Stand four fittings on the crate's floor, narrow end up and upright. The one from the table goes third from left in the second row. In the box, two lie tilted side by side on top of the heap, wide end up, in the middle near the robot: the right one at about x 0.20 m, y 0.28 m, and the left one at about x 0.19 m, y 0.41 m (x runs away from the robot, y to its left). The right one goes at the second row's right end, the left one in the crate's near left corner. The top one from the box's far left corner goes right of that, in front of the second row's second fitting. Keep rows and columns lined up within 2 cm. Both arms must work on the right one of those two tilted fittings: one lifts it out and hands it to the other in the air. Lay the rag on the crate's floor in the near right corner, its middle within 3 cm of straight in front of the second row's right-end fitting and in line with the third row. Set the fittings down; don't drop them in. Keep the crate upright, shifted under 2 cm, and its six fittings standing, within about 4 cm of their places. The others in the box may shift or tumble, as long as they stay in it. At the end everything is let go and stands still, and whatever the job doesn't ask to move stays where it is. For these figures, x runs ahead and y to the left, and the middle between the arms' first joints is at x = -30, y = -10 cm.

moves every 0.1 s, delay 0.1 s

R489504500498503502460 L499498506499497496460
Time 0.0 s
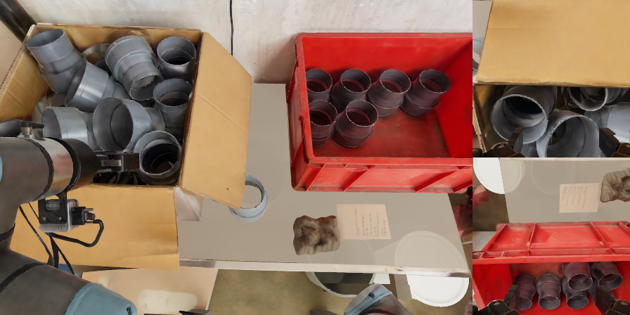C566 R621624297502589546400499505087 L438626305500589546400499501087

R479507501496506503460 L498496513499494492460
R457514502492511506460 L496491526497487484460
R439521503489516509490 L494487537496482477490
R420527504485521512460 L492483549495476469462
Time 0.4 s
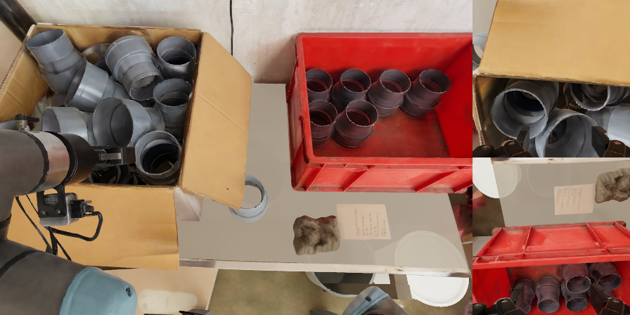C566 R617625297501590543400497509071 L438625308503589545400506497066

R407532504482525514472 L490480558494471463477
R398534504481528516487 L490480561494469461489
R393535503480530516489 L490482562494469461489
R390536503479531517494 L495491553494472464500
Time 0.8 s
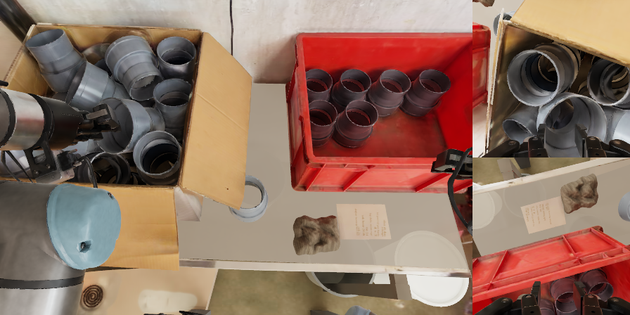C566 R596633299497595530405488529039 L436621320519588543409532474037

R388536503478531517500 L499500544495475468500
R389538502478531517500 L502506532496480475500
R389541502478531517500 L504509522497485481500
R391547500477531517500 L503508514498490488500
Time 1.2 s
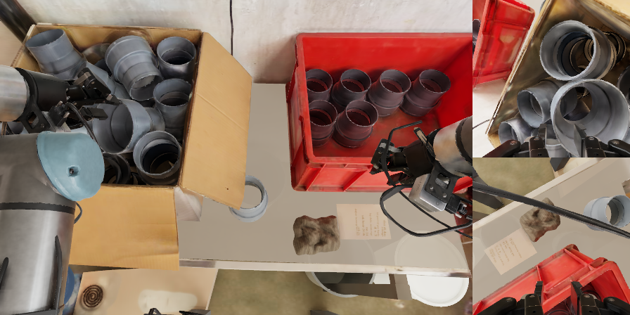C566 R569641300488598515419482555036 L436620331533583545429553454036

R394552499477532518500 L502506508499494493500
R398559498477532518500 L501504504499497496500
R403566496477532518500 L501502502
R410574493477532518500
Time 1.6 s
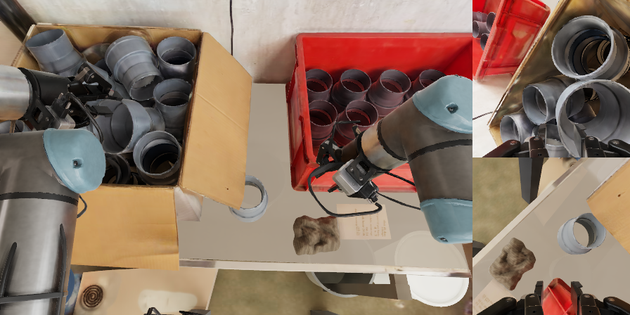C566 R544654300475597501439484578036 L436622334537581546436558449036

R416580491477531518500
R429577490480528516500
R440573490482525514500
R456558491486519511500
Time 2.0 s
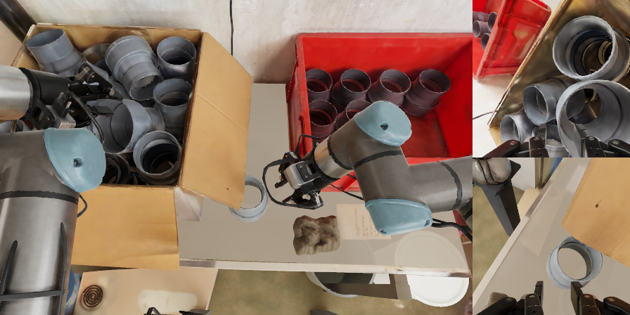C566 R523672299460592492463492593036 L437622334537581546437558449036

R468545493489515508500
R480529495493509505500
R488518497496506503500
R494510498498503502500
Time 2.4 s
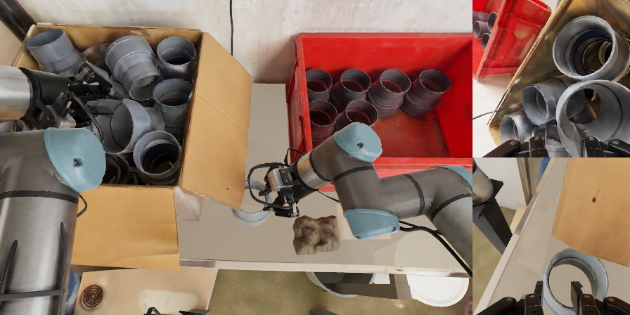C566 R515683297452587490477499597036 L437622334537581546437558449036

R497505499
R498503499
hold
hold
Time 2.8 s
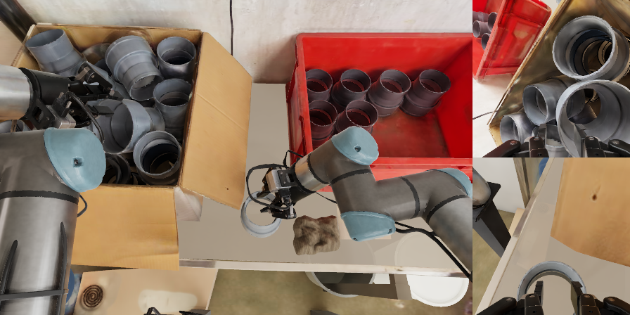C566 R514685297451587490478500598036 L437622334537581546437558449036

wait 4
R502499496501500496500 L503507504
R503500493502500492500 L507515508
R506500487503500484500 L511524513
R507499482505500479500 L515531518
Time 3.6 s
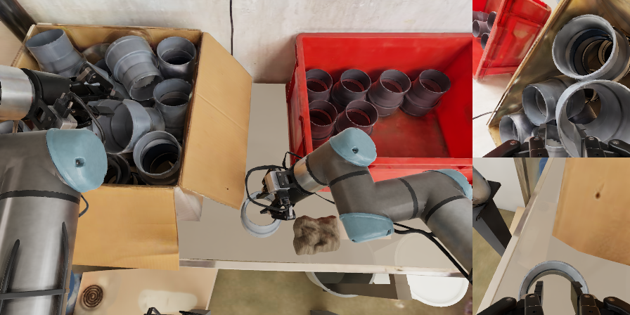C566 R514686296453588490479500598036 L437623335537581546437558449036

R509498479506500474500 L515531518
R510498476507500471500 L515529517
R510498476507500471500 L512523513500500500464
R510498476507500471500 L509517509500500500464
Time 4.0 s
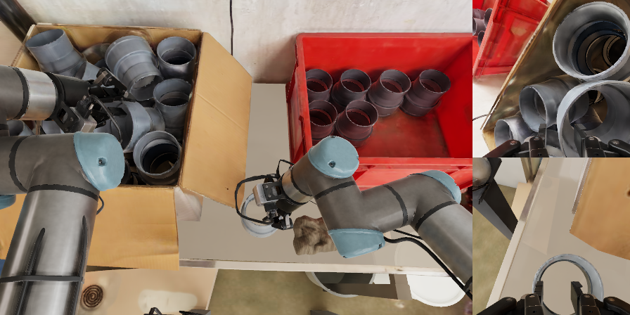C566 R516686291472596493478501598036 L440630339537581546437558449036

R509504480507500475500 L505511506500500500464
R508511483506500479500 L503506503
R505523489504500485500 L502503502500500500477
R503534493503500490500 L501502501500500500492
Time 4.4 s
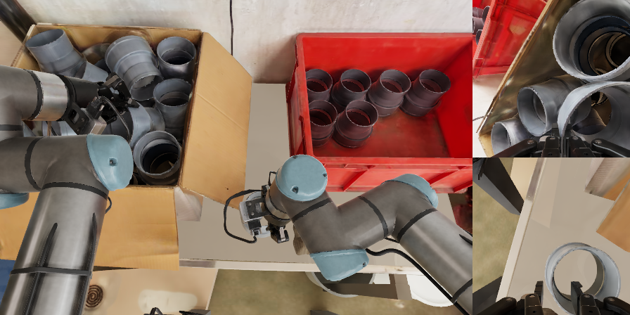C566 R518687285493600498478500598036 L442633340537581546437558449007

R502537496501500494500 L501501501500500500494
R501536498 L501501500500500500494
R501528499500500499464 L501501500500500500494
R501520500500500500464
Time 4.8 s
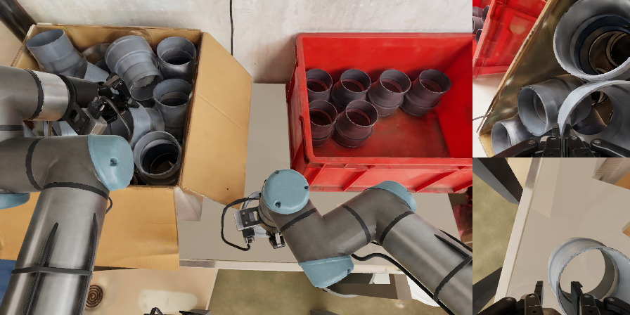C566 R518696284500600500478500598036 L442633340537581546437558449006

R501512500500500500464
R501507500
R501503501500500500473
R501502501500500500488
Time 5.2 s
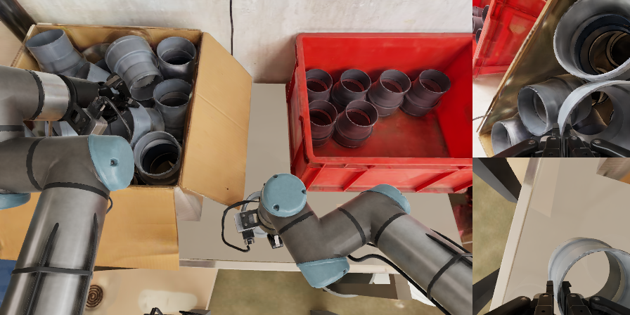C566 R518699284500600500478500598009 L442633340537581546437558449006

R501501501500500500493
R501501500500500500493
R501501500500500500493
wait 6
R503491500 L499490497
R505480500 L496480494
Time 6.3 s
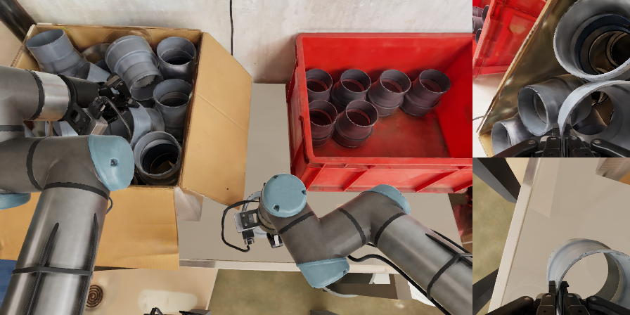C566 R518699284500600500478500598007 L442633340537581546437558449006

R514460499 L493461490501501500494
R522442501 L490443488502502500494
R526422501 L491424489510509501494
R528408500 L494410491517516503494
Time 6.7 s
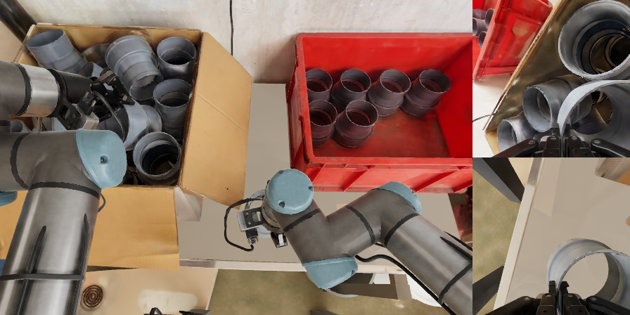C566 R521692284500600499478501598007 L441626339537581546436558450006

R522397500 L505403491527525504494
R516390500 L515399489534531505494
R510387499 L534412482539536506494
R506385499 L551426475542538506494
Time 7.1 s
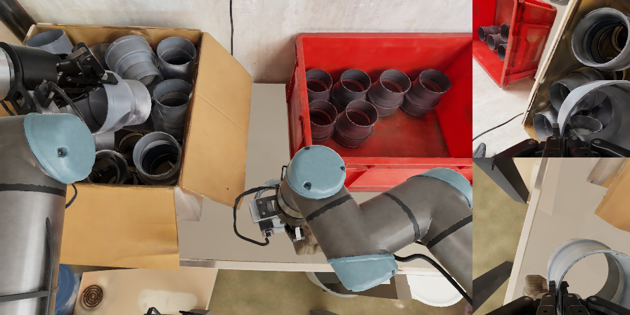C566 R526669284500600499478501598007 L442605337544573553428564473006

R506385501 L570450466543539506494
R507386502 L585472458542539506494
R518398510501497500493 L595490453541538506494
R529410518501495500493 L600501450540537506494
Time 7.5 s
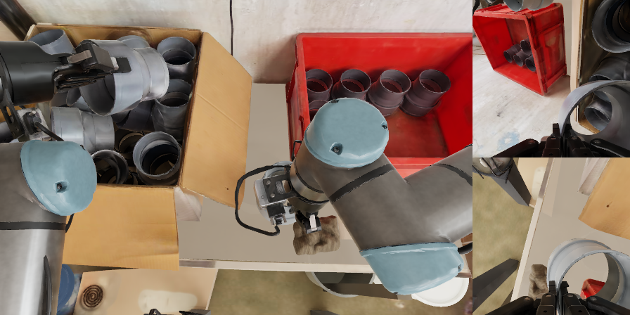C566 R527642284500600499478501598007 L457591330559555558423561520006

R548434532501490500493 L603507449540537506494
R564454543500487500493 L604511448540536506494
R578472552500485500493 L604512447540536506494
R587484558500483500493 L604513447539536505494
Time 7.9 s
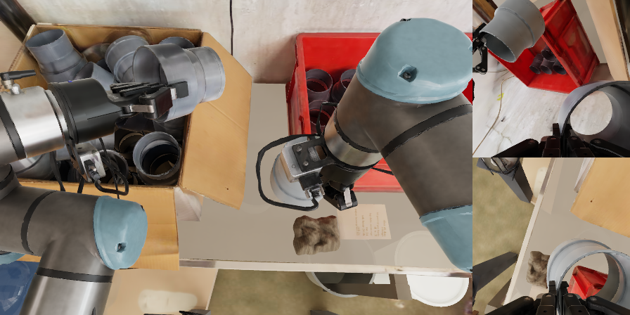C566 R537625291500600500471500596007 L482593318575540553433543561006

R591492561500482500493 L601513448537535505494
R594496563500482500493 L598513449536533505494
R595498563501481500493 L585511455531529504494
R596498564501481500493 L573510461526524503494
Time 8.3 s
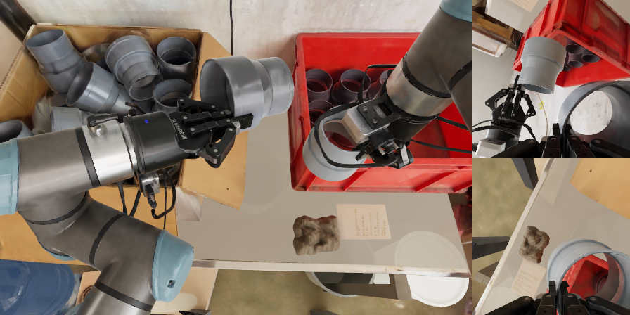C566 R558622305500600499458500591007 L507596306587529540454517587006

R596499564501481500493 L554507471519518502494
R596499564501481500493 L539505479514513501494
R596499564500481500493 L524503487509508501494
R596499564500481499493 L514501493506505501494
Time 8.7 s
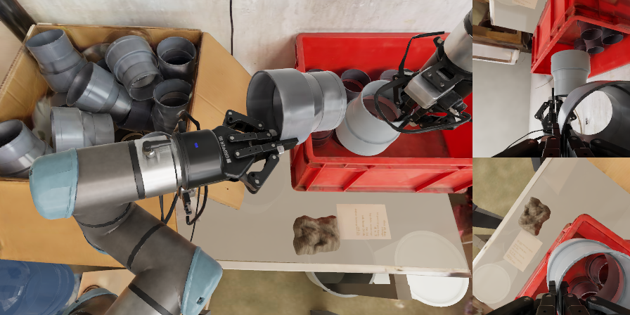C566 R580622321500600500444500583007 L521598299592525529470500595006

R597499564500481499493 L507500496503502500494
R597500564500481499493 L503499498
R597500564500481500493 L502499499
R597500563500481500493
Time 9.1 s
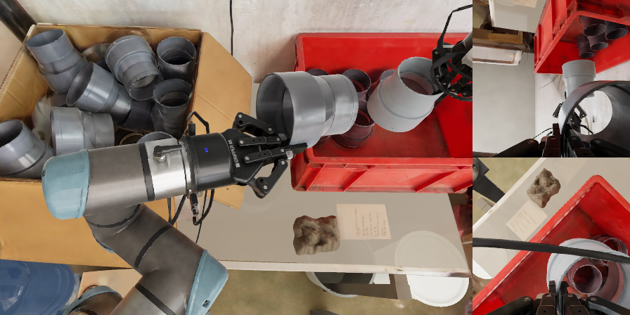C566 R603622337500600500431500573007 L524599297593524527472497596006

R593506561500482500493
R590512559500483500493
R577531550501486500493
R564548542501488500493
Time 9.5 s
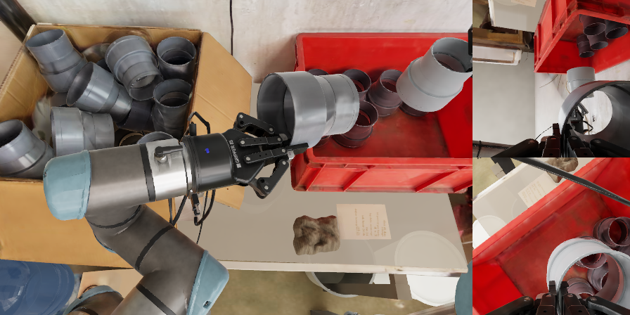C566 R625624352500600499421500561007 L524599297593524528472496596006

R545568529501492500493
R529584518500495500493
R517585509500497500493
R509581504
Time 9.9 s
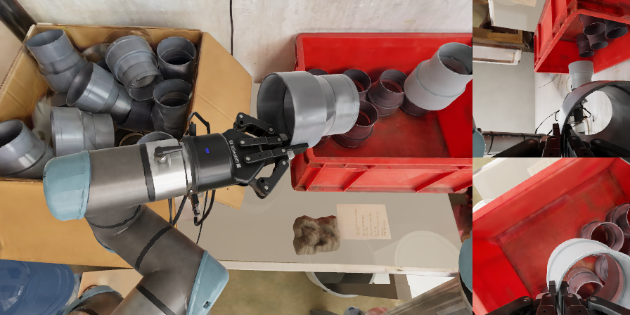C566 R637638360500600500416500555007 L524598297593524528472496596006

R505564501
R503548500
R502530499
R502517499
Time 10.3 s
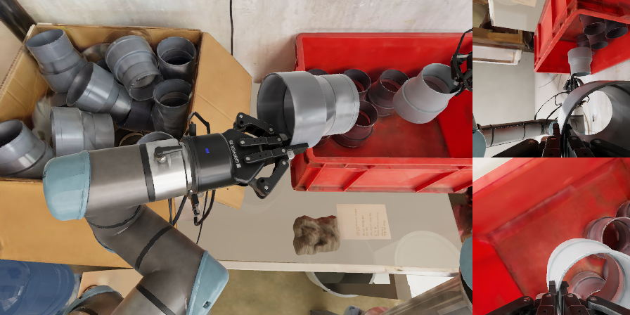C566 R638655361500600500416500554007 L524598297593524528472496596006

R502509499
R502504500
R502501500
hold
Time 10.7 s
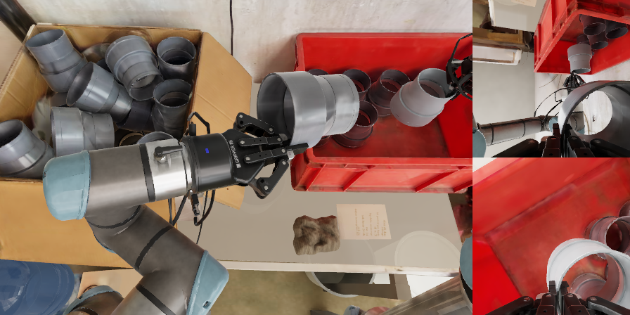C566 R639658360500600500416500554007 L524598297593524528472497596006

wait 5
R499509501
R499518502499500501493
R499533503
R499547503
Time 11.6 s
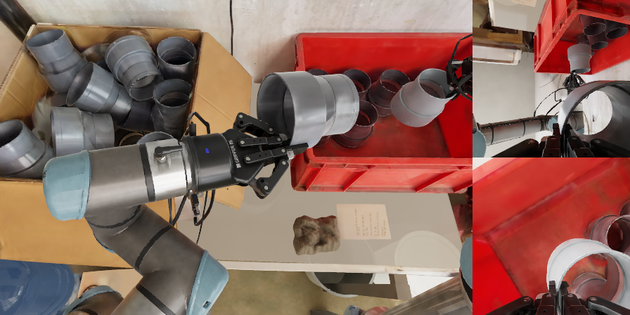C566 R639659361500600500416500554007 L524598297593524528472497596006

R499554503
R499557502499500501493
R499558501
R499558500
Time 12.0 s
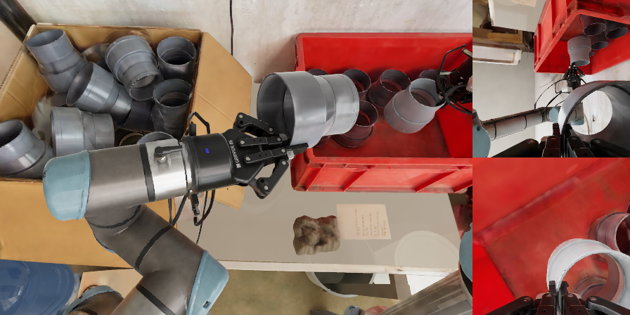C566 R639671361499600499416500554007 L524598297593524528472497596006

R498558500
R498558500
R498552500
R498546500
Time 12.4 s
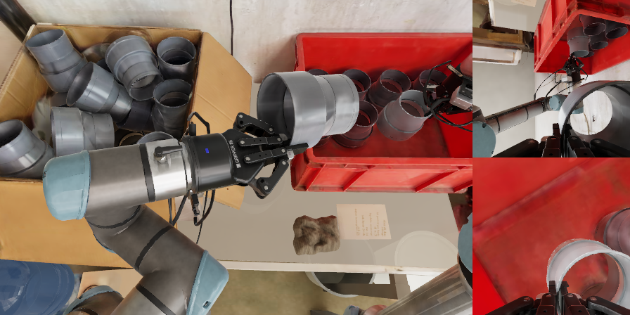C566 R639684361499600499416500554007 L524598297593524528472497596006

R499537500
R498531500
R498523499500500501515
R498517499500500501515
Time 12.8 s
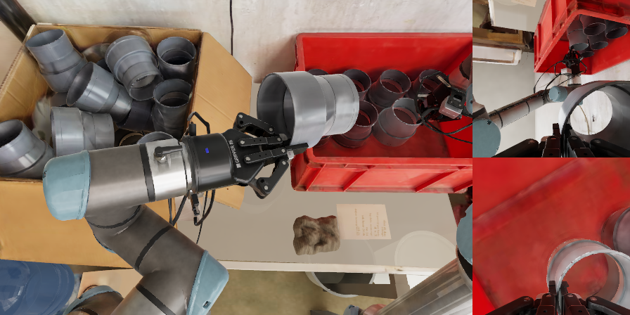C566 R639694362499600499416500554007 L524598297593524528472497596006

R499511499500500501515
R499507500500500501515
R499505500499500500512
R499504500
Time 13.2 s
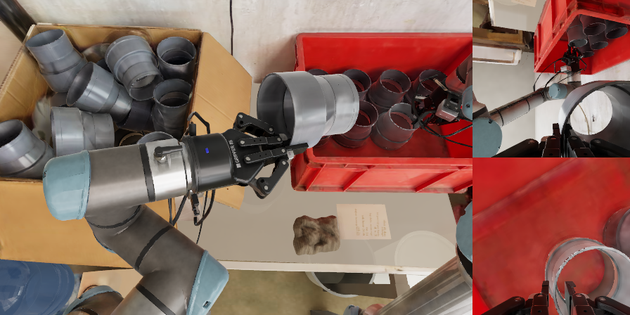C566 R639696362498600499416499554022 L524598297593524528472497596006

R499503499
R499502500
hold
hold
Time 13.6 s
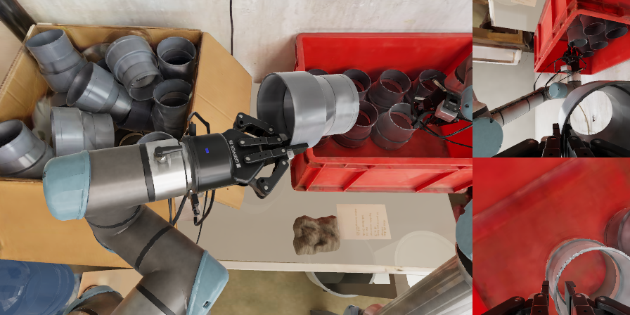C566 R639697361499600498416500554022 L524598297593524528472497596006

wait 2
R500488500
R500477500
R500455500502498504500
R500434500504496508500
R499413500507492518500
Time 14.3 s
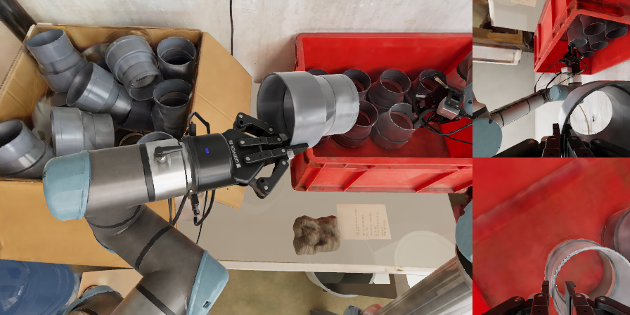C566 R639693362498600498415499553022 L524598297593524528472497596006

R499399499510488527500
R492391496512485534500
R486386493514483539500
R472389486515481542514
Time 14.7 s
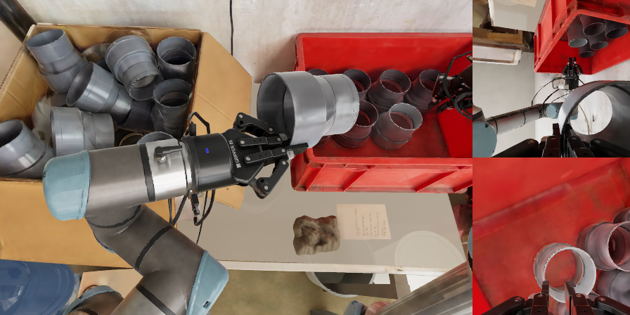C566 R638671361478597503413479545022 L524598297593524528472497596006

R460393479516481543514
R445403470516481543514
R433412464516482543514
R424421458516482543506
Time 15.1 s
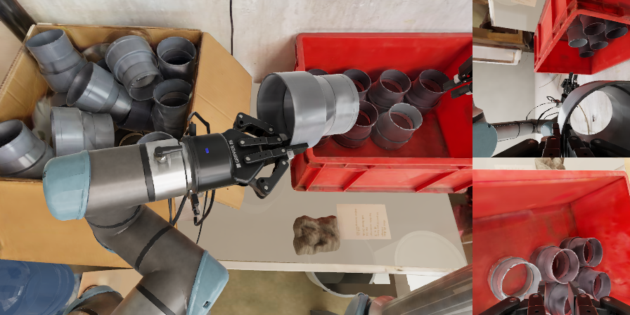C566 R628647357444583507421444527033 L524598297593524528472497596006

R418427455516482542500
R415431453516482542500
R413434452516483542500
R412435451515483542500
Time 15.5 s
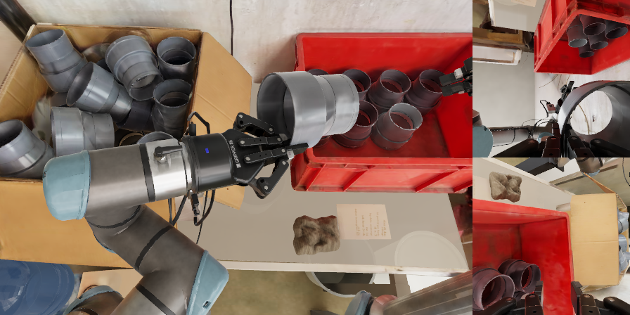C566 R609629346418557504444418507036 L524598297593524528472497596006

R411436451515483543500
R411437450515482542500
R412437450514482542500
R413441452514483541500
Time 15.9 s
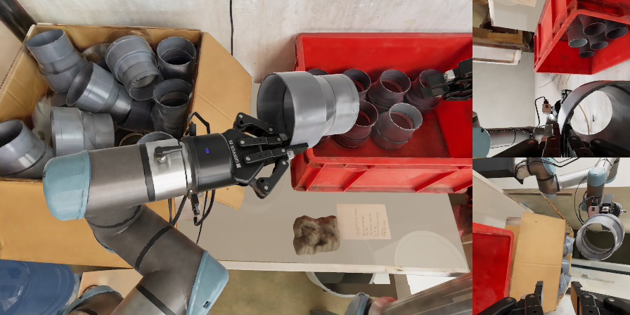C566 R587614334403524494476403489036 L524598297593524528472497596006

R413443454513483540500
R420451461512486536500
R427459467510487532500
R444471476507490525500
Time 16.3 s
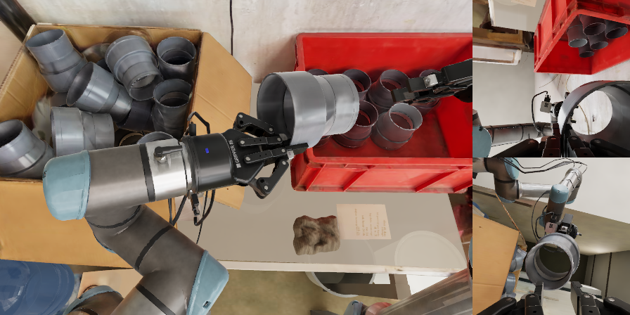C566 R566600322402493481511403477036 L524598297593524528472497596006

R458480483505493518500
R473488489503496512500
R484494494502498507500
R492497497501499504500
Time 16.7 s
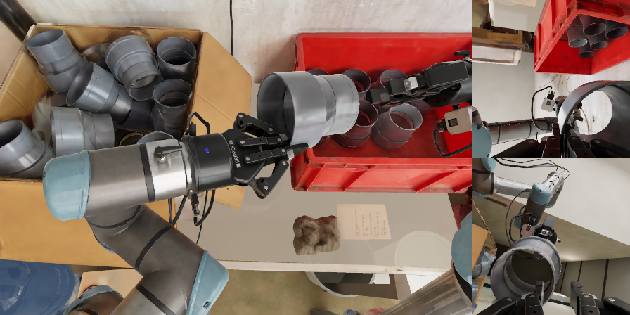C566 R555595318406478473529408474036 L524598297593524528472497596006

R496499499
hold
hold
hold
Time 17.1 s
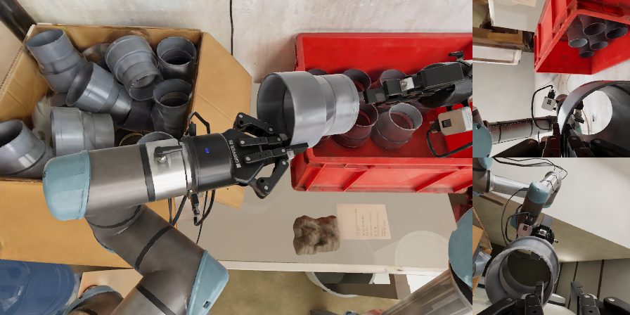C566 R553594317407476472532409473036 L524598297593524528472497596006

hold
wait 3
R492498498
R483496495
R472494493500499499500
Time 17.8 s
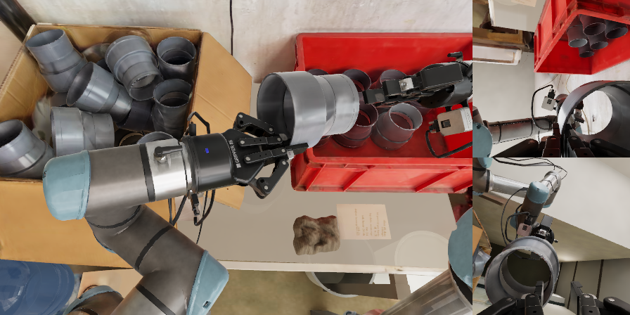C566 R553594317407475472532409474036 L524598297593524528472497596006

R464491490
R463491490
R466492490
R474493492501500499464
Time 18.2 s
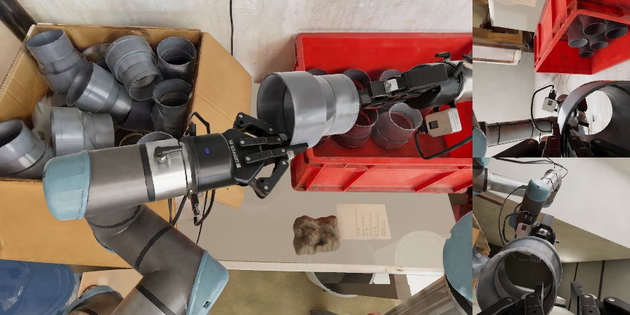C566 R545593315407476472532409474036 L524598297593524528472497596006

R481495494501500499464
R488496496501500499464
R493497497
R496498498500500499473
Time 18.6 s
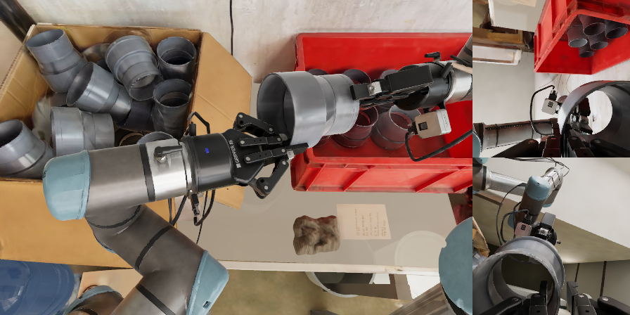C566 R540592314407476472531409474019 L524598297593524528472497596006

R497498499500500500488
R498498499500500500493
R498498498500500500493
R498498498500500500493
R498498498
R499499498
R499499498
R499499498
R499499498
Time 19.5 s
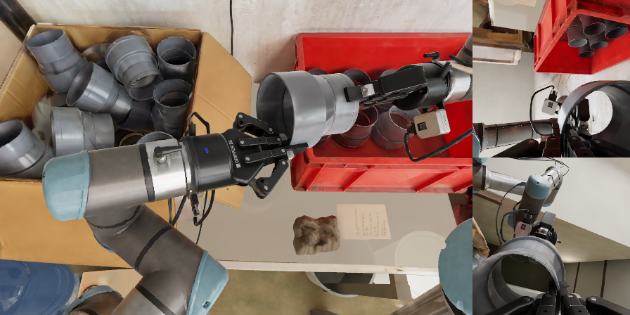C566 R540592314407476472531408474006 L524598297593524528472496596006

R499499498
R499499498
R499499498 L499500500500500500526
R499499498 L499500500500500500526
R499499498 L499500500500500500526
R499499499 L498500500500500500526
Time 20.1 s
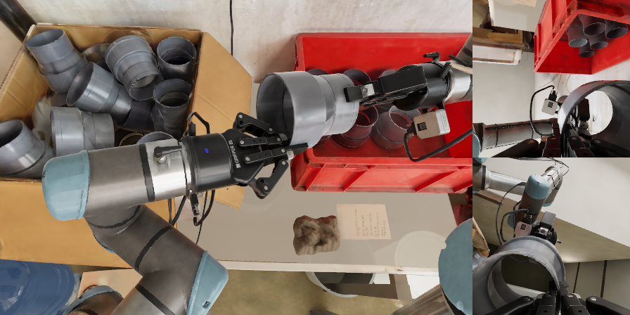C566 R540592314407476472531408474006 L524598297593524528472497596011

R510501502 L488498497500500500515
R520504506 L479495494
R539509515499502494493 L459491490499500501500
R555515525497505488493 L442489487
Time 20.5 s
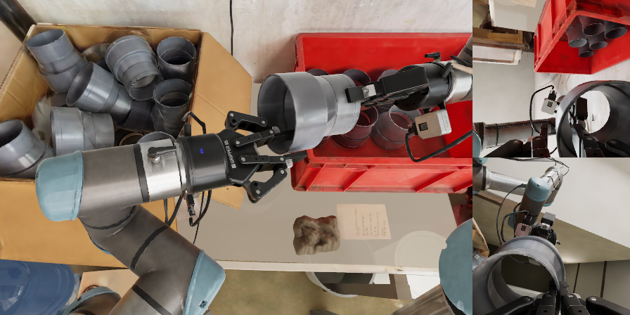C566 R541592314407477472531409474006 L522598297593524528472496596032

R569520535494510478493 L423494495494500506500
R579523543492513469493 L409498503490499509500
R583524547490516463493 L400504513486499513500
R585524549489518459493 L395508520482498515500
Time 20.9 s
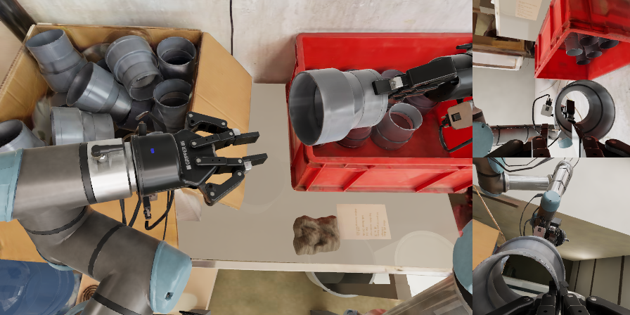C566 R556596321403491478515404476006 L505597296592530527472499596031

R585523549489520458493 L393511523481498516500
R584522549489521457493 L391514525479497517500
R583522548489521456493 L388517527478497518500
R582521547489521456493 L384519527477498519500
